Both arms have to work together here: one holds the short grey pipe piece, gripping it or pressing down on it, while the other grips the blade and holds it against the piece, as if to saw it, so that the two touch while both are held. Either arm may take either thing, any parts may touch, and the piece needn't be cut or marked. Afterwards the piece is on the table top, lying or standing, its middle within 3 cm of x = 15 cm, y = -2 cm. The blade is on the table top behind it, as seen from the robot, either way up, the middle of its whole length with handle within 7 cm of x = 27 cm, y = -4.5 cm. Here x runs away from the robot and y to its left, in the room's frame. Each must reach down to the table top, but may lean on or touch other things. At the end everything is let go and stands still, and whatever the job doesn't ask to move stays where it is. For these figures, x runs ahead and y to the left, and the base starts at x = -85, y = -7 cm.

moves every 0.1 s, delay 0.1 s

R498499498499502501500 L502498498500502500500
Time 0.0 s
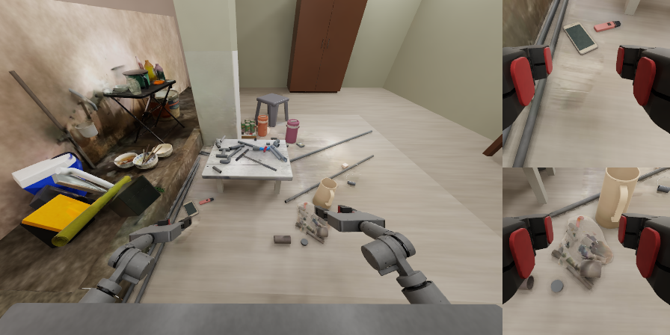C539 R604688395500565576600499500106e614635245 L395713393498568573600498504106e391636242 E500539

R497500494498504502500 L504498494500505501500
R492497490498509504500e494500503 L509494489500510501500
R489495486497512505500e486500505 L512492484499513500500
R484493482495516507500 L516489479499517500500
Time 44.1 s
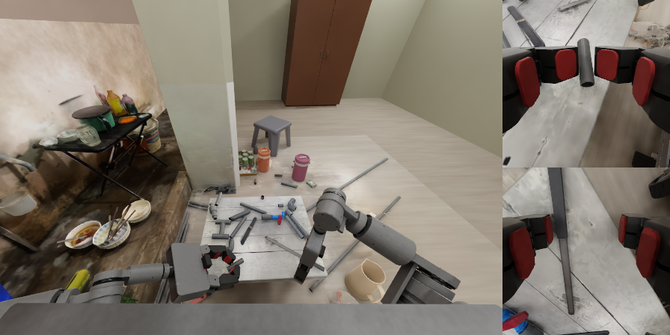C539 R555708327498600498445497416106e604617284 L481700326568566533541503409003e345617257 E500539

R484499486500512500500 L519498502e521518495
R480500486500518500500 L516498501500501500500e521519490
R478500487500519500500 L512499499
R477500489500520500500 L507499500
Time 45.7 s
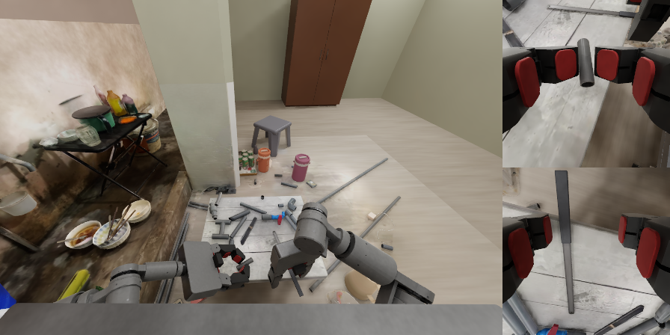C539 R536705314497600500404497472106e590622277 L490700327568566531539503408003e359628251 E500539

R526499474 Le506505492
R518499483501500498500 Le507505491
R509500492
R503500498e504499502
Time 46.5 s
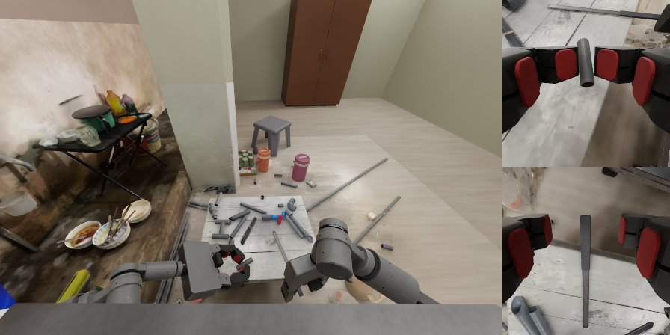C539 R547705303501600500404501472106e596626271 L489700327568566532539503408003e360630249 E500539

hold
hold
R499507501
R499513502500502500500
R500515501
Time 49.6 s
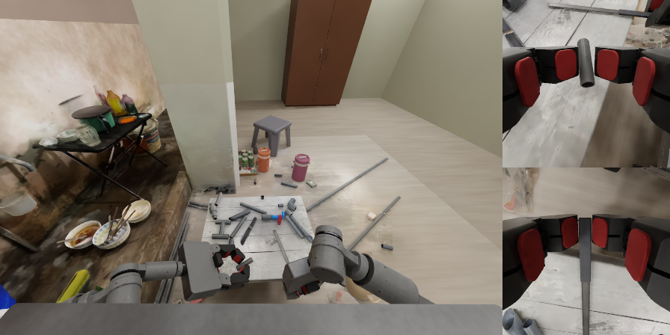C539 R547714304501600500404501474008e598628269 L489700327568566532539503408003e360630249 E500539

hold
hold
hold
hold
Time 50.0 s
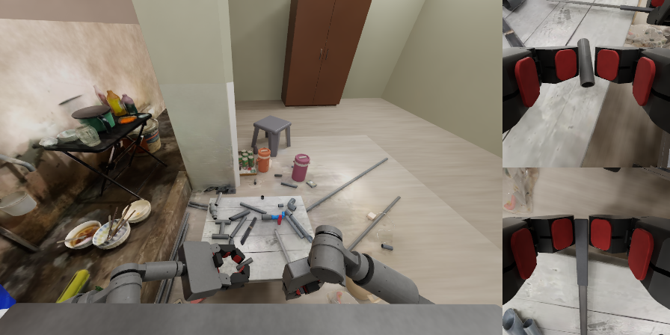C539 R547714304501600500404501474003e598628269 L489700327568566532539503408003e361630249 E500539

R500497500 L503500501
R499495501 L507501501
R497491502 L516502501
R495487502500499500500 L522503501
R492489502499496500500 L527503502
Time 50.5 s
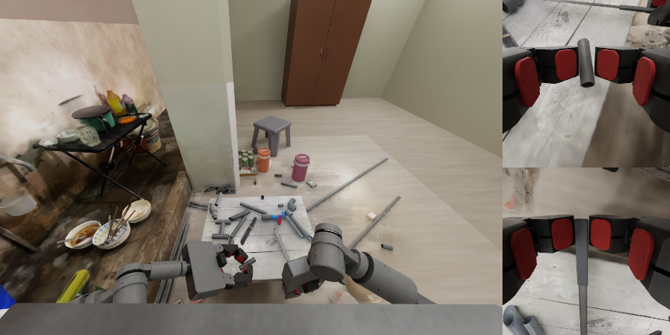C539 R546711305500600500404500473003e597627270 L494701327568566532539503408003e365632249 E500539

R490492503498494499500 L528504503
R490493504498494499500 L528504503e535511495
R490494504498493499500 L527504502e535510493
R488495502498494499500 L523505501
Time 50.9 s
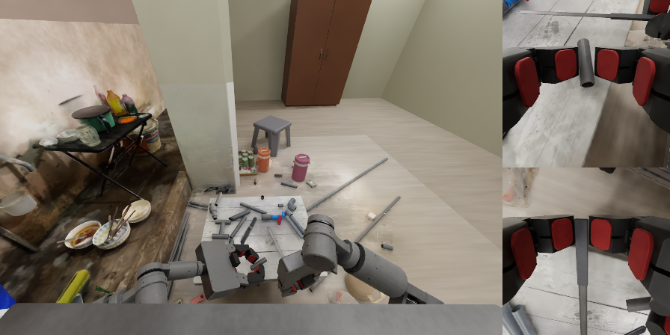C539 R541708306501600498406500466003e592624275 L506702328568566531539503408003e377636249 E500539

R485496500498495500500 L518506502
R486499497499497500500e494492509 L511508501
R488501495e497495506 L506509501e514503491
R492501496 L502507500e512503490
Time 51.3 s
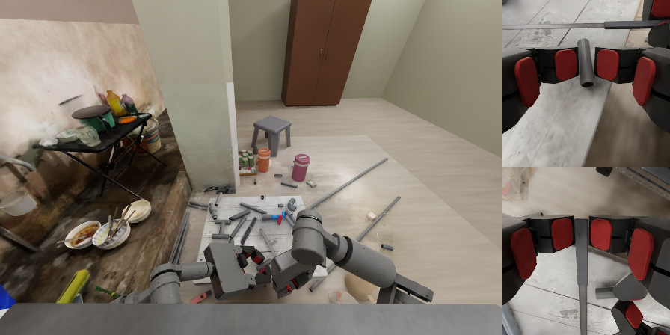C539 R536707305502600496408500460003e588621279 L512706328568567531539503408003e385638248 E500539

R496501498 L501505499
R498500499 L501502500
hold
hold
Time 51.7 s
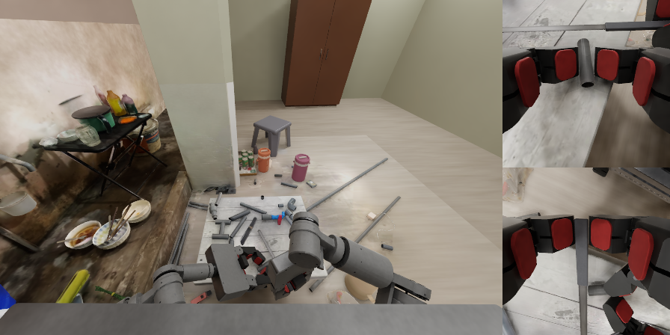C539 R534707305502600496408500460003e587620279 L512708328567567531539503408003e387638246 E500539

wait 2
R494500500
R487501500
R488504498
R492506497
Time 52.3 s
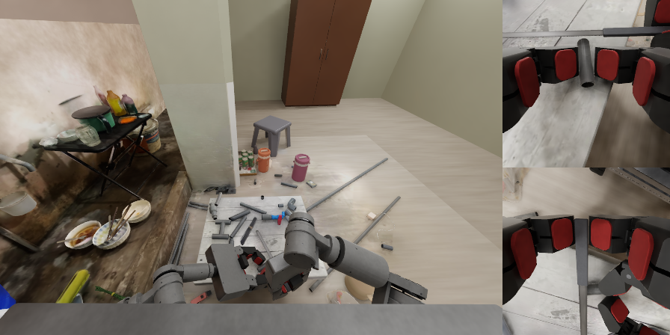C539 R531708305503600496408501460003e585620279 L512708328568567531539503408003e387638246 E500539

R496507498e504497504
R499508499e508497506
R502506497
R503504496
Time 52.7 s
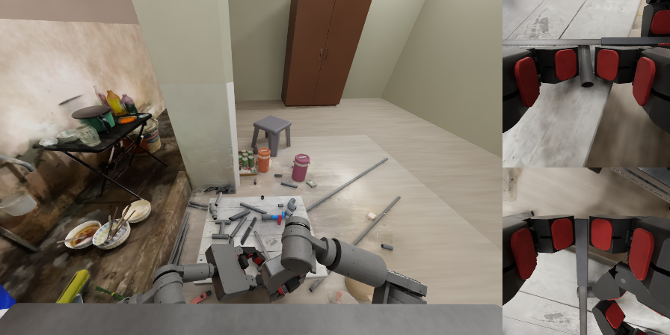C539 R530710304502600496408501460003e586619280 L512708328567567531539503408003e387638246 E500539

R504503491
R505501489
R505499489e510501500
R505499489e510501501
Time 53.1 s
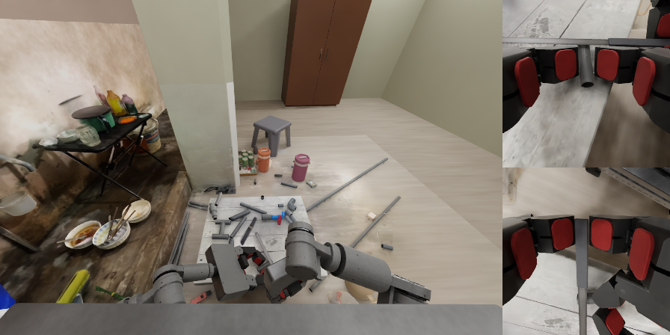C539 R531711300502600496408500460003e588620279 L512708328567567531539503408003e387638246 E500539

R503500493
R501500498
hold
hold
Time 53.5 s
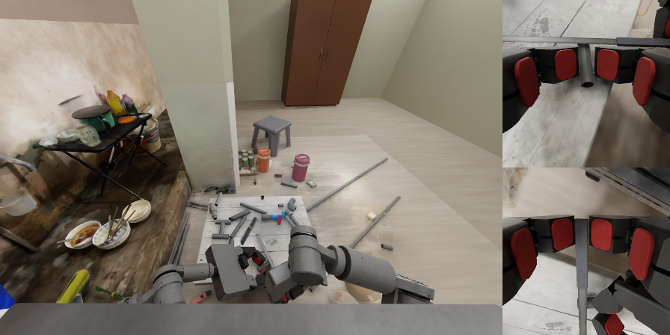C539 R532711298502600496408500460003e590620279 L512708328567567531539503408003e387638246 E500539

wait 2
R499500503
R498500506
R496500509
R494500511
R494500510
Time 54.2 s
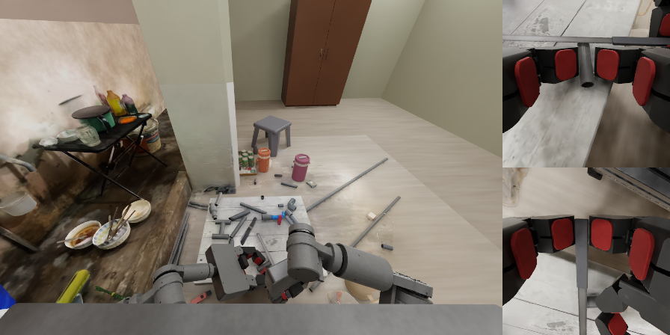C539 R532712301503600496408501460003e589619280 L512708328567567531539503408003e387639246 E500539

R495500509 Le507501494
R499494509e502490511 Le508501493
R502489510e505489513
R509488516500494500500
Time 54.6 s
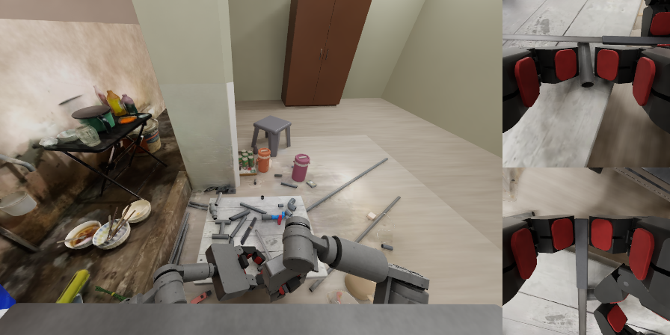C539 R530710305503600496408501460003e588616284 L513708329568567532539504408003e389639245 E500539

R516488521500488500500
R522490525499482499500
R526492527499478499500
R527492529499478499500
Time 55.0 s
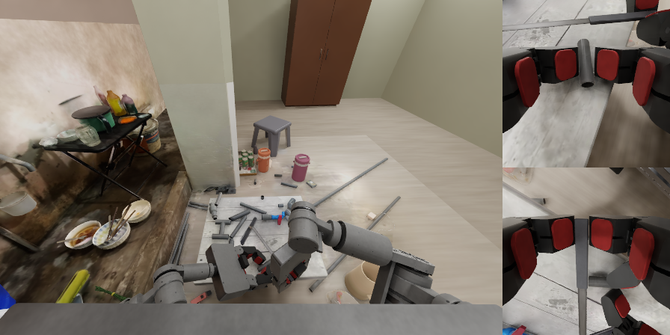C539 R538706314504600496419501441003e592611290 L513708329568566532539503408003e389639244 E500539

R528493529499478499500 Le506501495
R522494530499477499500 Le507501494
R516496530499477499500
R508498530499477499500
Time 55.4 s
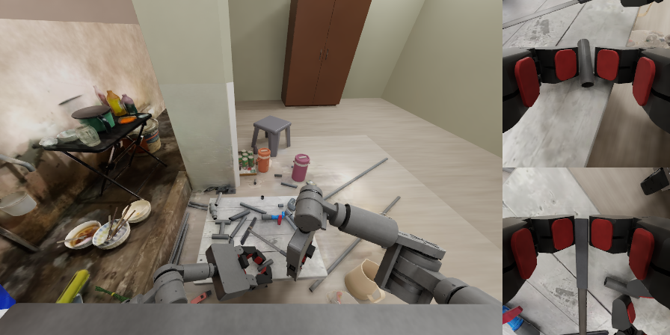C539 R549704326508600496444501417003e597604296 L513708329568566532539503408003e390639243 E500539

R503500530500477499500e485490506
R502500529500479499500e483493503
R501500527500480499500
R501500524500482499500
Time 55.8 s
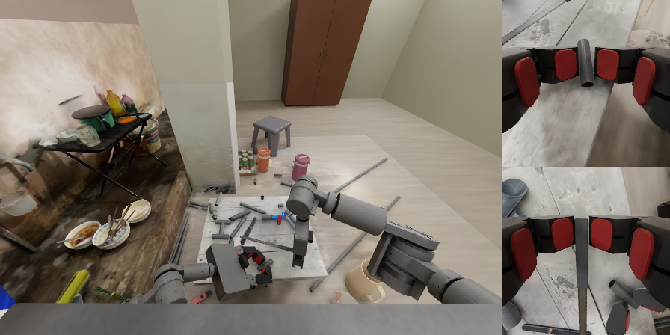C539 R551704339511599498474501403003e592599299 L513708329568566532539503408003e391639243 E500539

R501500521500484499500
R500500518500487499500 L500499500
R500501515500489499500e486495500 L499498500
R500505511500491498500e482498497 L500497500
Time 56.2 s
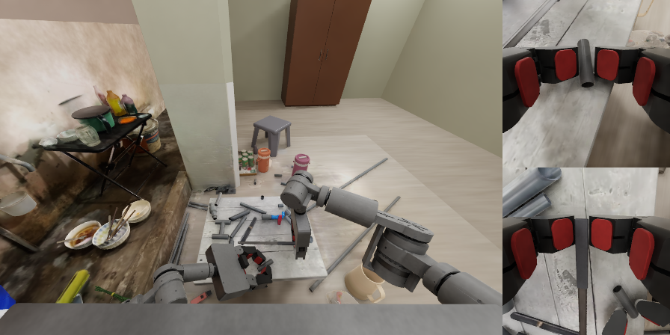C539 R552704348513599500496501400003e588595300 L513708329568566532539503408003e391639243 E500539

R500510508500494496500 L500496500e505500497
R500510504500497497500 L499497500
R499508501500499498500 L500497499
R499504500
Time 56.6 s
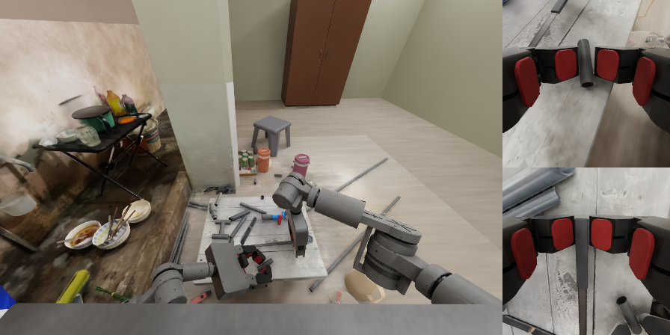C539 R552707351517599501504501400003e581594299 L512706329568566532539503408003e392639242 E500539

hold
hold
hold
hold
R500498500500500500534 L500498500500501500540
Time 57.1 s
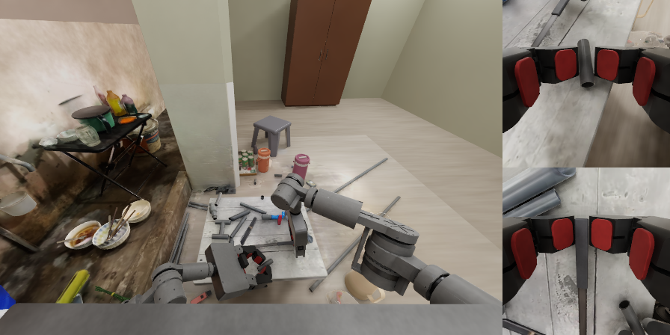C539 R552708351518598501504501400003e579594299 L512706328568566532539503408003e392639242 E500539

R500497500500500500534 L500496501500501500540
R500496500500500500507 L500495501500500500540
R500495500 L500493500500500500540
R501491499 L499489498500500500540
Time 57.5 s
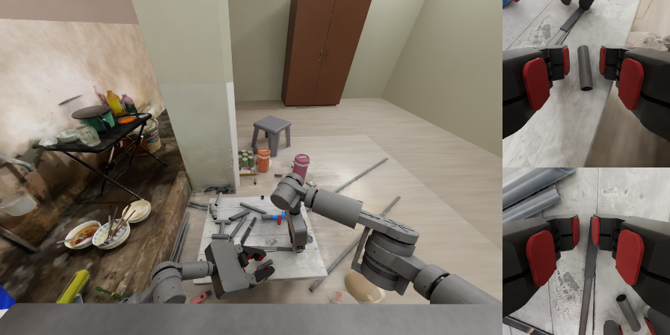C539 R551707351517599502505501400036e579594299 L512705328568566531539503408074e391639243 E500539

R501487499 L497486497500500500529
R502480498500500500506 L495482496500500500509
R503474496 L494478495
R505472494 L494478495
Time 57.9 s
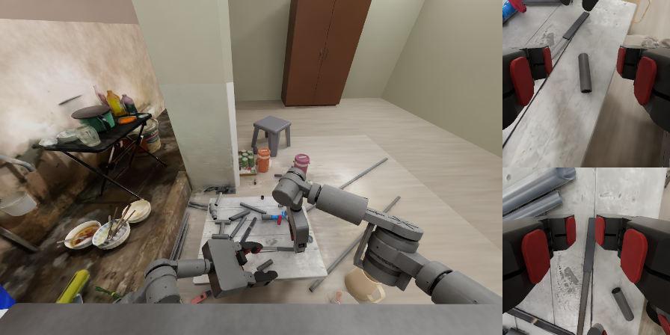C539 R551700350517599502505501400035e582592300 L511697328568566531539503408106e391639242 E500539

R506472492500500500505 L494479495
R506477492500500500508 L495484496
R505482493e504505498 L496489498e505500496
R503488495e499507497 L498493499e506501495
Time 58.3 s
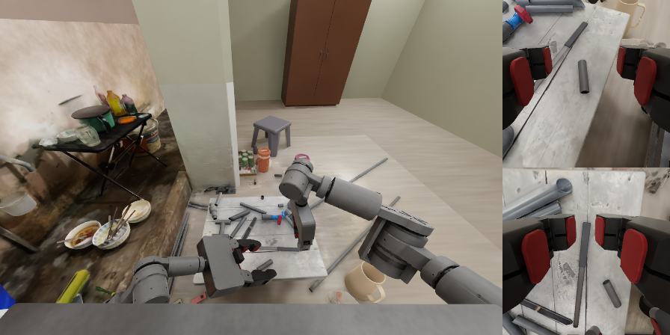C539 R554689347517599502505501400035e587591302 L509690326568566531539503408106e390639242 E500539

R502493497 L499497498
R501498498500500500507
hold
hold
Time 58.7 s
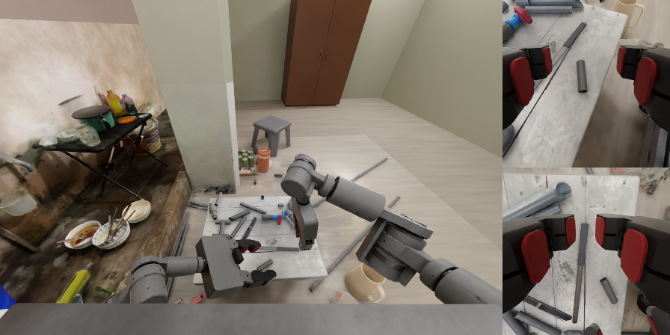C539 R554687346517599502505501400039e587592302 L509688325568566531539503408106e392639241 E500539

hold
R501499500500501500505
R500499500500501500505
R500500500500500500540
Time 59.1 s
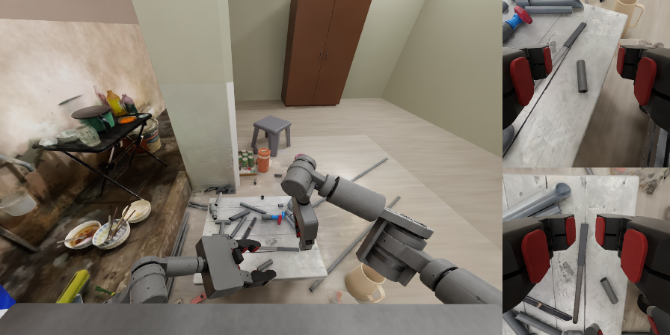C539 R554687346517599502504501400041e587592302 L509688325568566531539503408106e392639241 E500539

R500500500500500500540
R500500500500500500536
R500499500500500500525
R500499500500500500507
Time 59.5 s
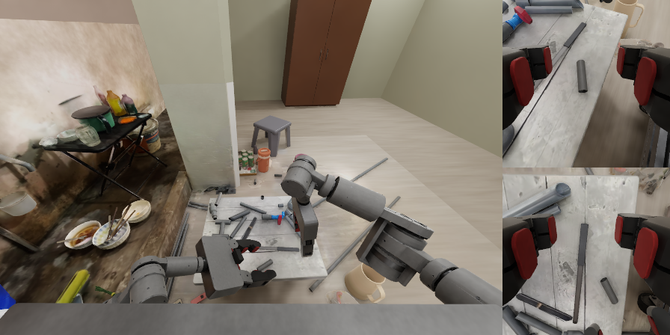C539 R554687346517599502504501400103e588592302 L509688325568566531539503408106e392639241 E500539

hold
hold
hold
hold
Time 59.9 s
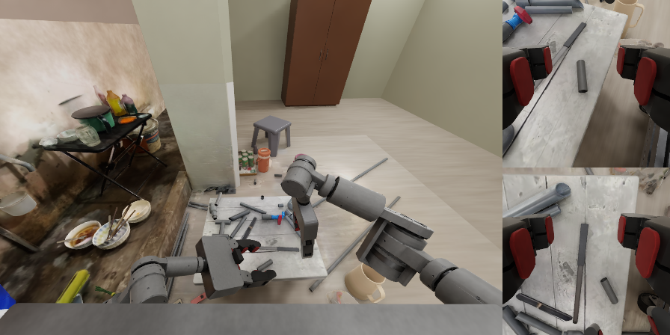C539 R554687346517599502504501400106e588592302 L509688325568566531539503408106e392639241 E500539

hold
hold
hold
hold
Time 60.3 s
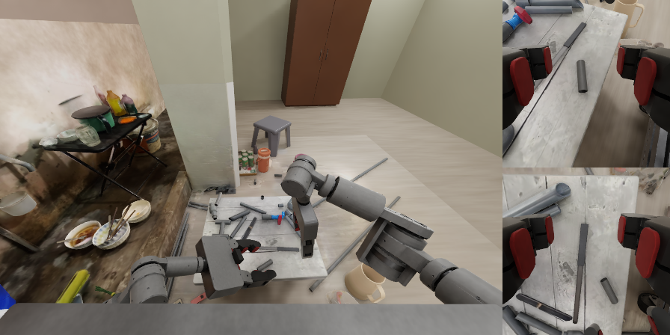C539 R554687346517599502504501400106e588592302 L509688325568566531539503408106e392639241 E500539

hold
hold
hold
hold
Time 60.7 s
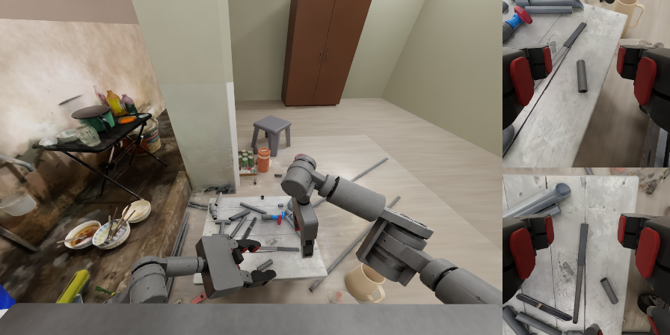C539 R554687346517599502504501400106e588592302 L509688325568566531539503408106e392639241 E500539

done
